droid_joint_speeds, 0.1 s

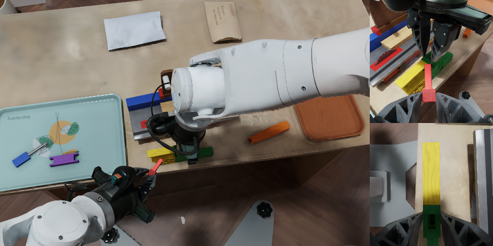R joints 11 -73 -38 -93 70 40 25, 380 9 85, -1 18 -98, 100 4 0, 17. L joints 55 -8 -12 -139 -61 17 17, 303 92 133, 52 -56 -64, -73 -69 1, 14. Camera 87 43 824, 43 -6 -90, -14 -99 0

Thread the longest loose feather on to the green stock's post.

[-0.01, -0.01, 0.00, 0.00, 0.00, 0.00, -0.01, 1.00, 0.00, 0.00, 0.00, 0.00, 0.00, 0.00, 0.00, 1.00]
